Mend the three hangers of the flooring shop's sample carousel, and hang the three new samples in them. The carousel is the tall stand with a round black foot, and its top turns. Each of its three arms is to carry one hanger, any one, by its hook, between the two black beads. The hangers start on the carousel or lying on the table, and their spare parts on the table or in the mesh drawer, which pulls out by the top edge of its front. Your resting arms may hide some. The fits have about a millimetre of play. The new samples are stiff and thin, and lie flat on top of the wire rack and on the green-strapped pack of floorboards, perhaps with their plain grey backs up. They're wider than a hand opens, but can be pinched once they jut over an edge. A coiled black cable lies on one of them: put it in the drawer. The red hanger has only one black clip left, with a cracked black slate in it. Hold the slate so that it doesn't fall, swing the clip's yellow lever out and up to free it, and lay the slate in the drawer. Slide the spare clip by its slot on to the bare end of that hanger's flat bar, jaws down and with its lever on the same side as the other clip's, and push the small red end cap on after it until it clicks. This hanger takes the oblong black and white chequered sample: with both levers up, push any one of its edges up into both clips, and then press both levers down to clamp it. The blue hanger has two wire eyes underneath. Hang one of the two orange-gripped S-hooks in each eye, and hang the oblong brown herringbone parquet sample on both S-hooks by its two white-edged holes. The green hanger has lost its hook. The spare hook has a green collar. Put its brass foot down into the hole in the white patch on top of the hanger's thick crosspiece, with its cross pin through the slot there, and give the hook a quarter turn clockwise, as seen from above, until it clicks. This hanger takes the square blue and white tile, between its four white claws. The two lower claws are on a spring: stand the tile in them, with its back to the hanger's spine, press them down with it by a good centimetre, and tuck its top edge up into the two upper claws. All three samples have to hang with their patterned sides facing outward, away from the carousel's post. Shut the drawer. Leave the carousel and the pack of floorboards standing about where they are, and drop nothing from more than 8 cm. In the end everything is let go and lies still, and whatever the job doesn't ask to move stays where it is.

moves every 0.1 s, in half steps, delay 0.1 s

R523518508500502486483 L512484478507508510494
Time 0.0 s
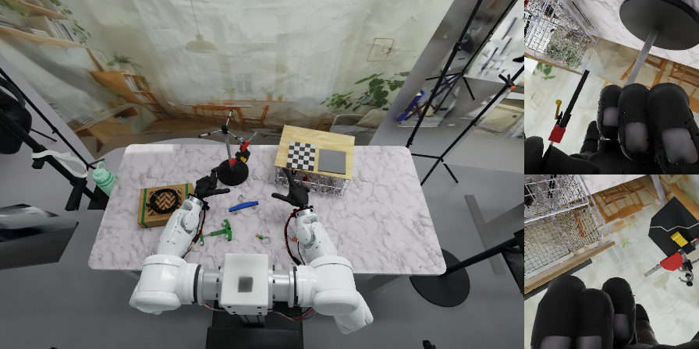C558 R523770402412512545460532414092e575757276 L457780413586542529477481595091e406757288

R546536515499504472483 L525468458515514522494
R560544521497506465477 L535456459518518528491
R557540521497506465484 L537452469516516526494
R556538519499506466477 L539444487516514526490
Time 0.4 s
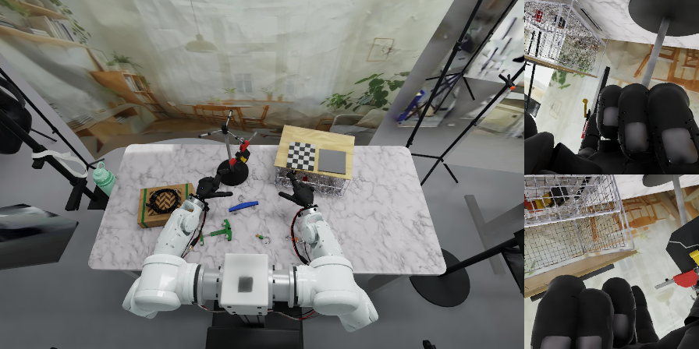C558 R532777405418532548466539415058e579755278 L463773406581553526491468594079e402755287

R557538518499506466485 L541438500518514528493
R539526511498504479494 L527454506513508518500
R532522513499504483493 L525452515510506515494
R536524514499504477492 L529450519509506520493
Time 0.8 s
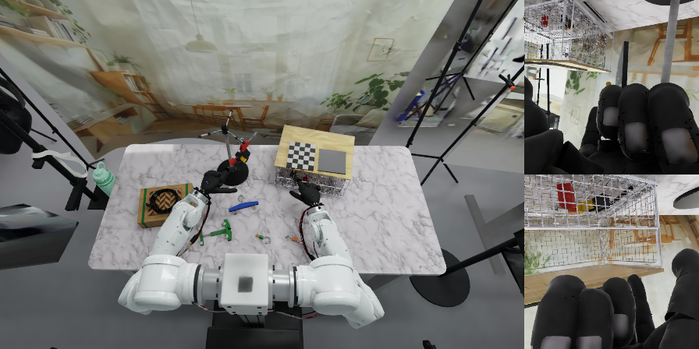C558 R540783408427546550470544415038e583754280 L469764407573563525503460592068e400753291

R540524516499504477500 L530436523513508518500
R539520520498504479500 L531438526513508518494
R539520526498504476500 L531438529513506521493
R541518527498504476500 L532432530513506518500
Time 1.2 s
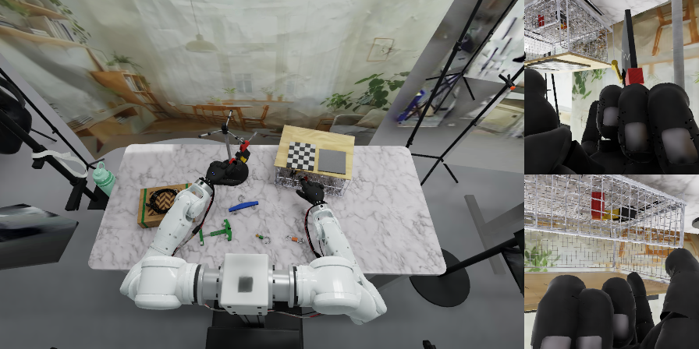C558 R548788412437558551476548416034e585753283 L475753412565571527514454588057e400752300

R535516530499504480500 L532434536513506518494
R531518532499504483500 L531436540512504519494
R529518533498504485500 L531436540509504520500
R519522526498502490494 L528438543509502520500
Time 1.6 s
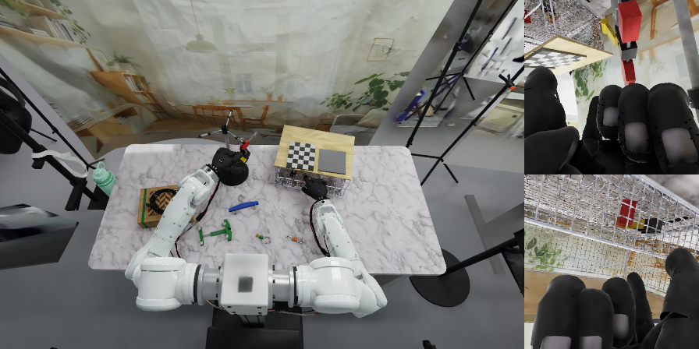C558 R555792417446566552480550416034e585752288 L481742419555578530523451584051e402749313

R509526522500502497494 L529440549511500521500
R503532517 L529444549509500520500
R500522508499500499478 L527448553508500521500
R500508503499500499478 L526452557508500524500
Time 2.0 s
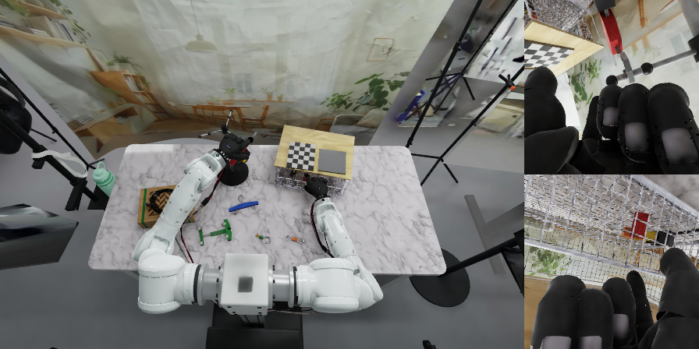C558 R556797421448567552480550416011e584753292 L486732429543583535530451581051e407744326

R499500501500500500495 L524454553508500521500
L516464550506500522500
L507474548505500524500
L504478542505500521500
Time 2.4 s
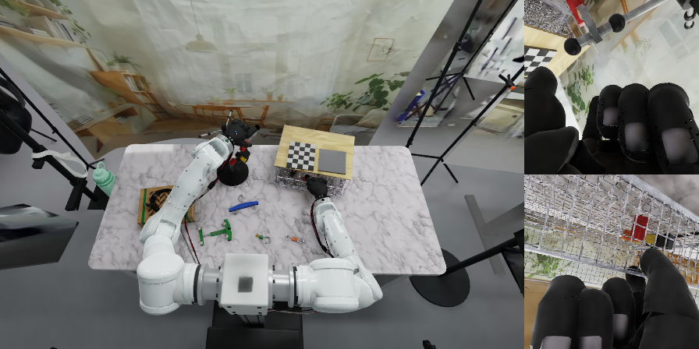C558 R556797421448568552480550416006e584753292 L489726439529588538538453580051e412737337

L504484528505500513500
L498494520503500511500
L494500519502500513500
L492500517503500511500
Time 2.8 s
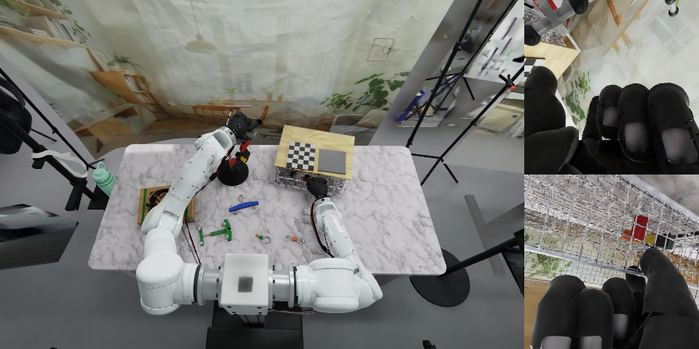C558 R556797421448568552480550416006e583753292 L488724444520589540543455579051e414732342

L492498514502500510500
L493500513500500508500
L492498514503500508500
L493500513503500508500
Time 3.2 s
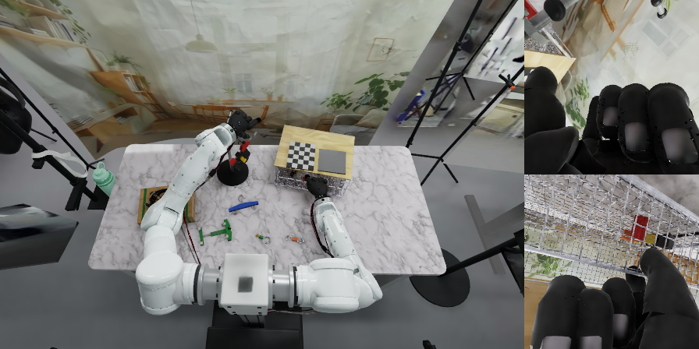C558 R556797421448567552480550416006e583753292 L486724447515590541546457578051e415729344

L496500510502500507500
L499500504
hold
hold
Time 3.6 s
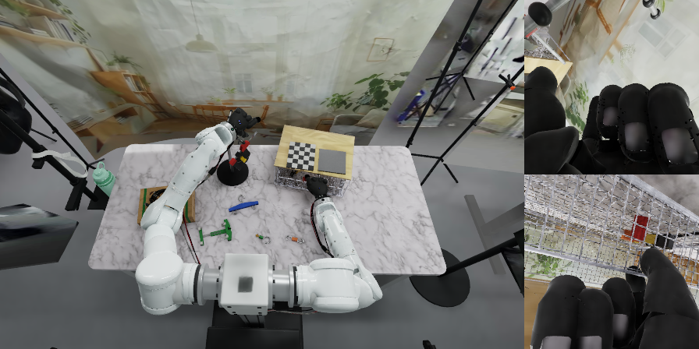C558 R556797421448567552480550416006e584753291 L486724448512590542547458578051e414729344

hold
R494500483 L501518493
R490500466 L501538487
R485500442 L491534480
R482502431 L484516476
R485502445 L485502484
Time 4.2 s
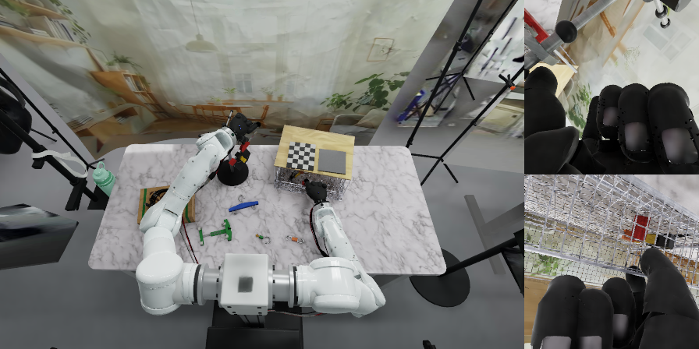C558 R554797412448567553480550416006e585752285 L485729444512590542547458577050e412731342

R485502442 L484504482
R482502431 L479504478
R485502440 L481504482
R485502440 L474504478
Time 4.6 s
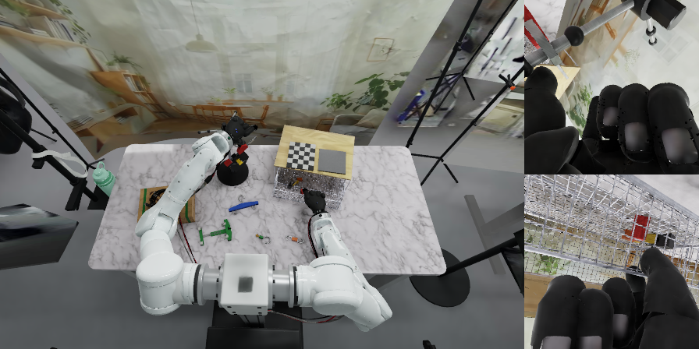C558 R551797401448567553479550416006e587750275 L482729441512590542547457577050e408733338

R484502433 L464504472
R485502442 L467504477
R485502440 L464504480
R482502431 L458502477
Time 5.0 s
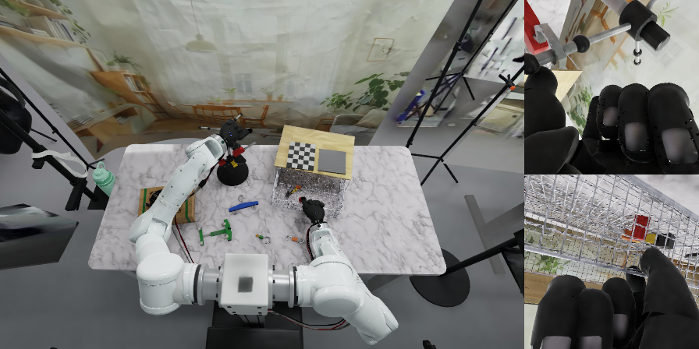C558 R549797389448567553479550416006e589747267 L476729436512590542547457577050e403734335

R485502442 L463502484
R487502455 L467504488
R489502457 L466504490
R492502471 L464502491
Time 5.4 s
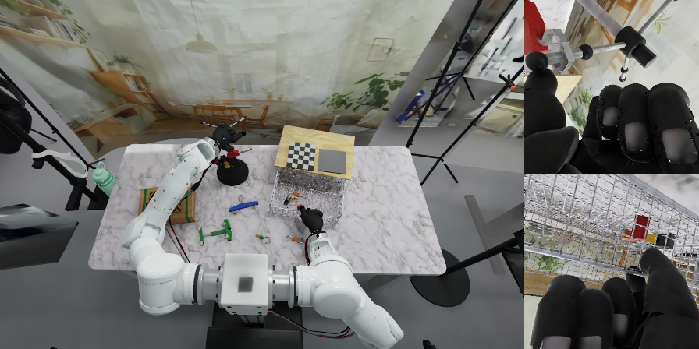C558 R546797380448567553479550416006e589744261 L469729433512590542547457577050e398734331

R495502487 L469502495
L476500497
L480498498
L490490499
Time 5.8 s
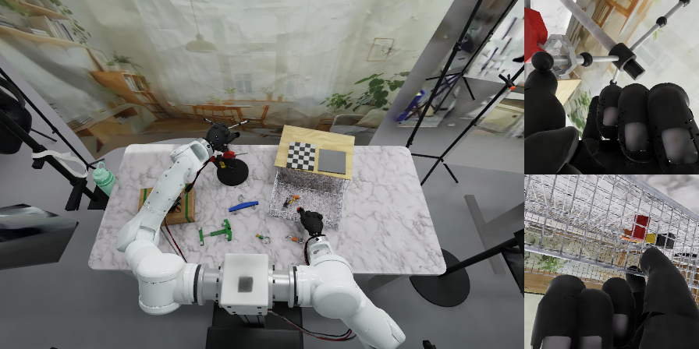C558 R546797378448567553480550416006e589744260 L464729433512590542547458578050e396733329

L497482500
L503478500
L506478500
L506482500
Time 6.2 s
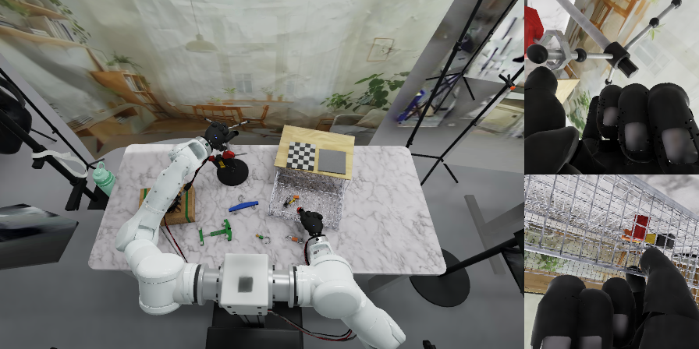C558 R546797378448567553480550416006e590743259 L464726433511590542547458578050e396732329

L504482501
L506482500
L504486501
L503492500
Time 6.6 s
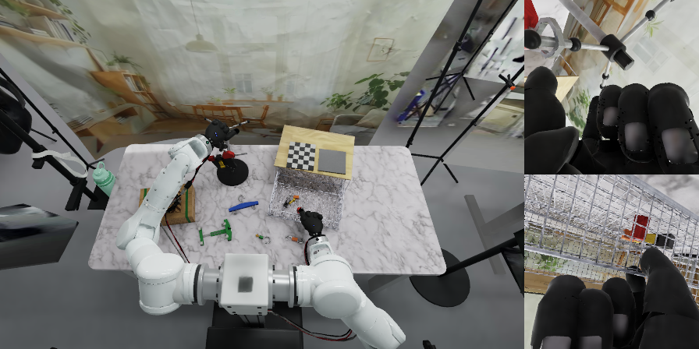C558 R546797378448567553480550416006e590743259 L465723433511590542547458578050e396732331

hold
hold
hold
R500500500499500501522 L514510483511504505500
R500500500499500501522 L527522465526506510500
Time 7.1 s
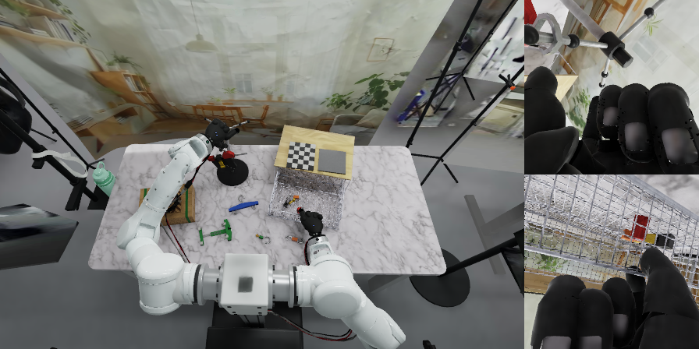C558 R546797378447567552480550415012e590743259 L466722432511588546548455576050e395732329

R503500500500500500512 L524542454529508516493
R506498503 L510550454527508517493
R501472496500502500507 L497552459526508519494
R497446489500502503507 L494554462526510519500
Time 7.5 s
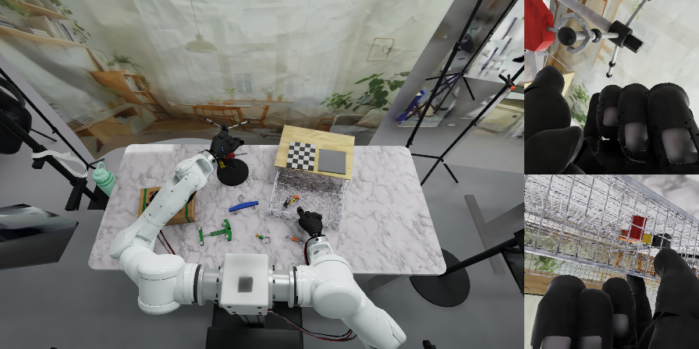C558 R546796377448568552480549415025e590743259 L469729424504577564557446561042e390735320

R473436502500500514500 L489552468525512518500
R458446518498500526500 L486554471523512519500
R468464519498500520500 L488538481513506512500
R467468524499500518500 L491534483512506511495
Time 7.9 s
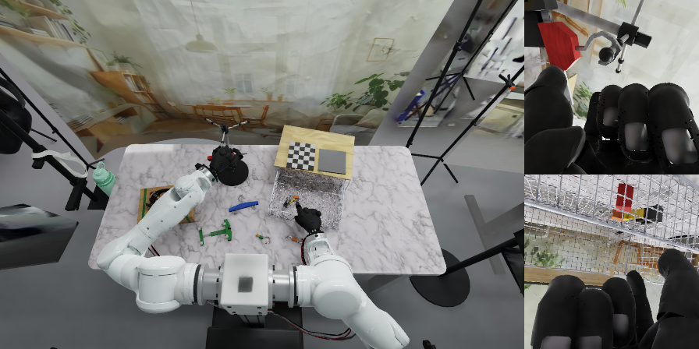C558 R540786379440562551474545415028e590742258 L467738419501566575567444548041e384734311

R454464531497498524500 L490528488517508514495
R453462533499498524500 L488536486515508514500
R454462534501498523500 L485534489513508512500
R449466534497498524500 L486534492516508512500
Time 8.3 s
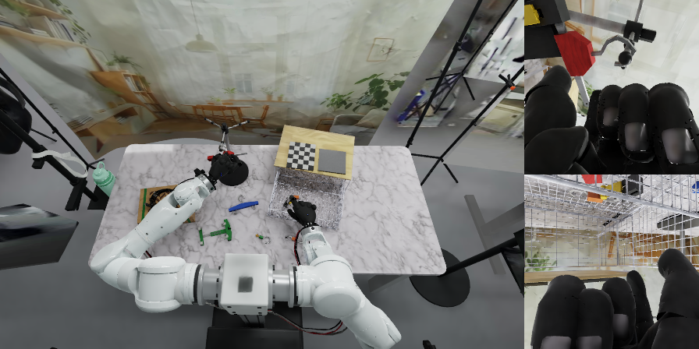C558 R531781384430553549468538413028e586747262 L465742417501555583575444536035e381733308

R449464537497498524500 L484536493516508512500
R446464537497498524500 L486538492515508514500
R443466540497498524500 L484536493516508515500
R445470539497498524500 L486534495515508514500
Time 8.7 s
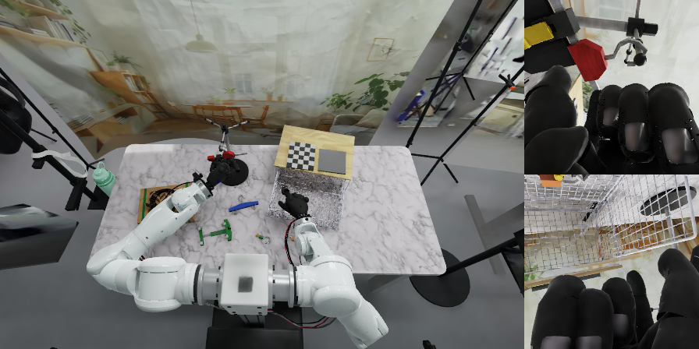C558 R521774391421542546463529411028e579753268 L463747416501544590582448524035e380732305

R442472539497500524500 L484536496515508514500
R441476540494500524500 L484536499516510515500
R441476540494498524500 L484538499515510514500
R443478540494498524500 L483534501515510514500
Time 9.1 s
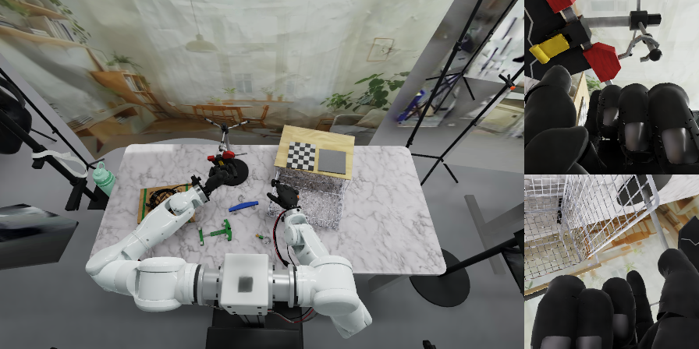C558 R509770399415529544460518410028e570759275 L460753415504533594588454512035e380732305

R441480540492498523500 L486534500515510514500
R438482540492498523500 L487532502515510514500
R439484545492498523500 L487530505516510512500
R441490546492496523500 L487528505517512514500
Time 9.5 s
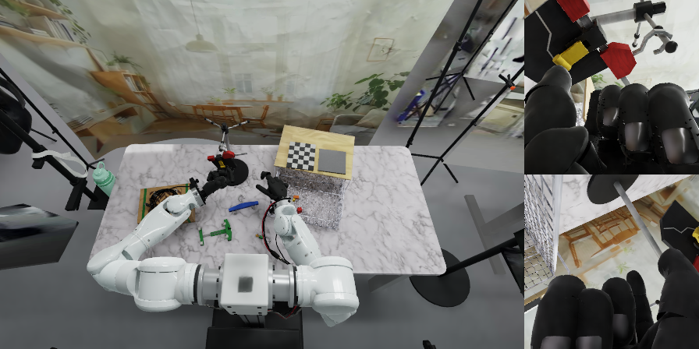C558 R497766406410517541460506409028e560762284 L458759415509522597592462500035e380732305

R445492547492496523500 L487530505515510514500
R448496550492496523500 L490518505509506508500
R448500553492494523500 L497506503
R455502551495494520500
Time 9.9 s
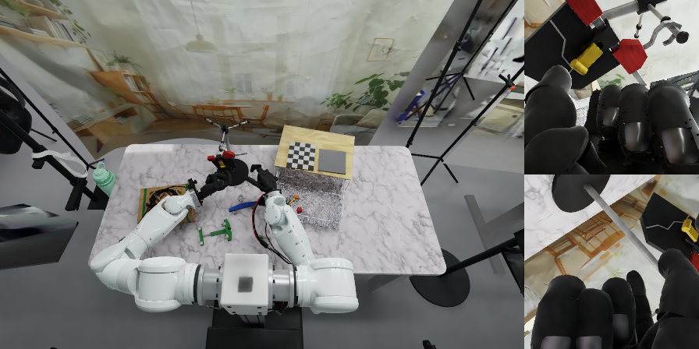C558 R485766416407504537463494407028e551763293 L456763416513516598594467493035e382733306

R474502533498498511500
R481502529496498510500
R480502530498496511500
R480502530499496510500
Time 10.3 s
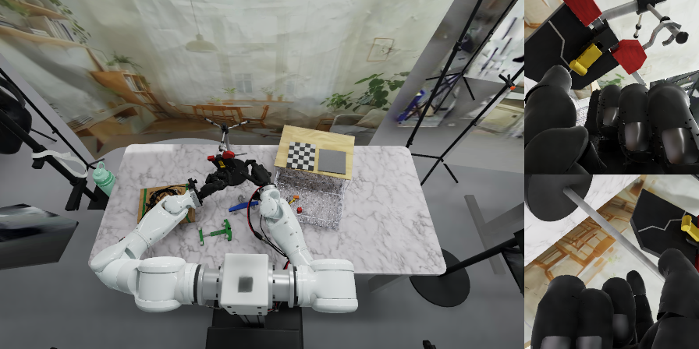C558 R480766422406497534467489406028e545762300 L456763416513516598594468493035e382733307

R485504525497498509500
R487502520497498506500
R489500517499498504500
R492498514500498506500
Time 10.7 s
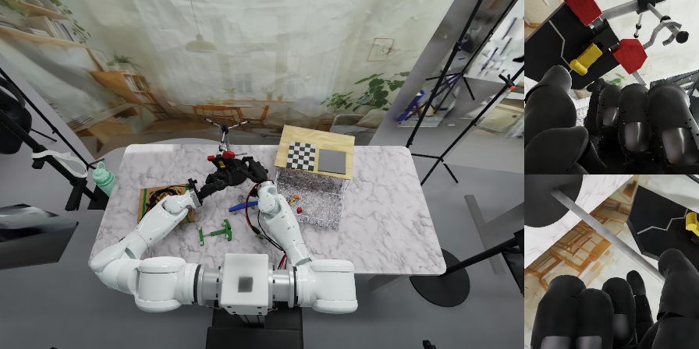C558 R477767426406493532469487406028e543761304 L456763416513516598594468493035e382733307

R492500514
R492500514499498504500
R491498513497498506500
R495498509
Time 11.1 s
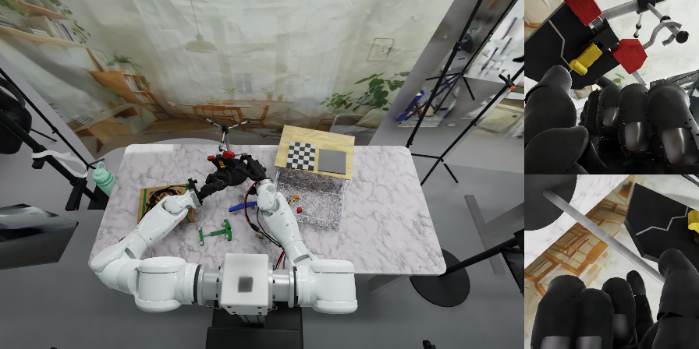C558 R475768428405490531471485406028e541760307 L456763416513516598594468493035e382733307

R499498504
hold
hold
R487498502503500500496 L503504511
R477496504 L503506520
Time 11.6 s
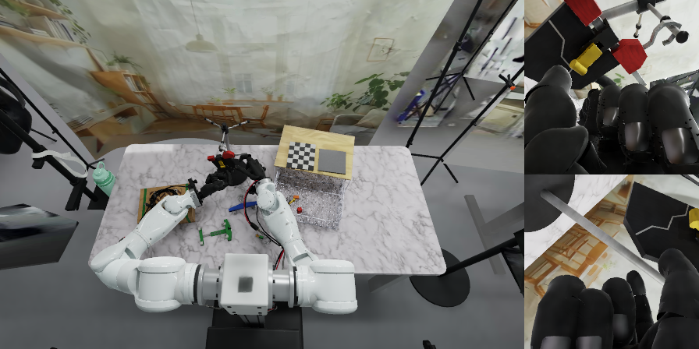C558 R475767429406490531470485406028e540759308 L457763417513516598594468492035e382734307

R472496501500502500500 L504504523
R485496502 L502502515
R486498500 L502502513500502497494
R487500502 L502504513500502497494
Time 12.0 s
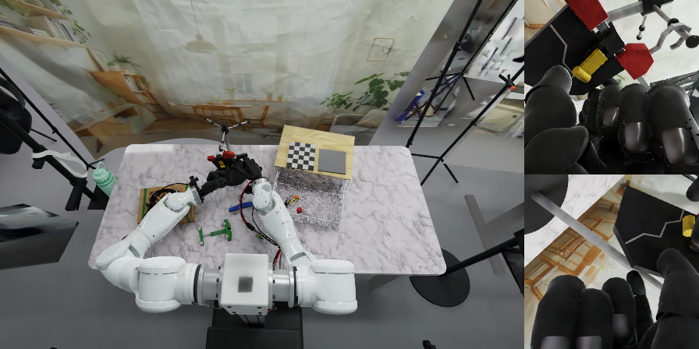C558 R471767429406490532470485406027e538759308 L457764420514516598594467492032e384735310

R483498501 L499502516
R485498502501500499500 L502502515
R485498502 L502502515
R486498500 L502502510
